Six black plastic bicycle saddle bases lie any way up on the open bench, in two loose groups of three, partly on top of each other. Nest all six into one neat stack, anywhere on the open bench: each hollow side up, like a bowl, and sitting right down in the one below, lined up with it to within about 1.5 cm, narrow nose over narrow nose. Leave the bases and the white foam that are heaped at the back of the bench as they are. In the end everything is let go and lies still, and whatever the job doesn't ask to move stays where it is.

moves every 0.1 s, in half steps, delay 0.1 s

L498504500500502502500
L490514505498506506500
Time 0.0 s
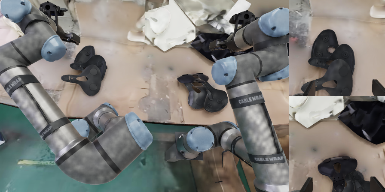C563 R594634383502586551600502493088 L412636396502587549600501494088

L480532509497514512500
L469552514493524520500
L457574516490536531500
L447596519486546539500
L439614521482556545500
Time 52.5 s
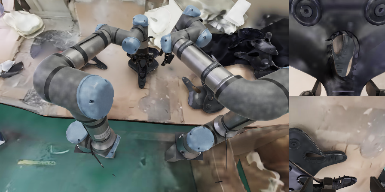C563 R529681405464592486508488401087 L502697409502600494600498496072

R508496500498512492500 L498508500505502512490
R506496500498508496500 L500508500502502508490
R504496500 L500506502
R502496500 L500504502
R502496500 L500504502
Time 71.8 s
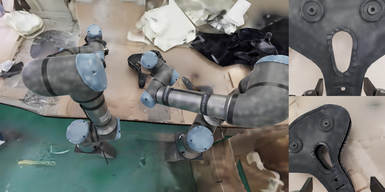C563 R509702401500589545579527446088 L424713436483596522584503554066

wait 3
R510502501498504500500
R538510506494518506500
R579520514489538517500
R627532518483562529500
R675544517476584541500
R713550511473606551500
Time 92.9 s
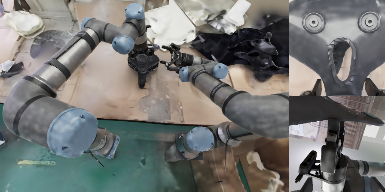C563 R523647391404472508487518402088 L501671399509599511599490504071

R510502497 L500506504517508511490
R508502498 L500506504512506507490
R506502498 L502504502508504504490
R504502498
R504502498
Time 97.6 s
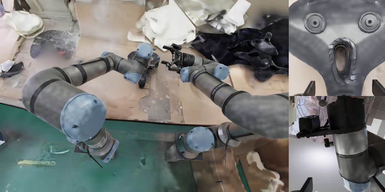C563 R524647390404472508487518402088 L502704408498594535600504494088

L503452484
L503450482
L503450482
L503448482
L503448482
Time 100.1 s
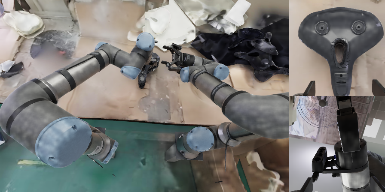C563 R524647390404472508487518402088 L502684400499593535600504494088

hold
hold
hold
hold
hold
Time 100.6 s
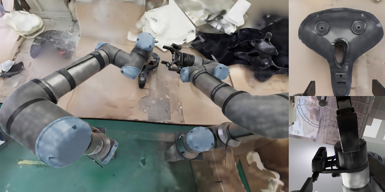C563 R524647390404472508487518402088 L502684401499593536600504494088

hold
hold
hold
hold
hold
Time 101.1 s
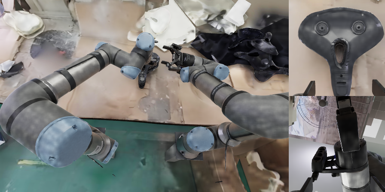C563 R524647390404472508487518402088 L502684401499593536600504494087

done
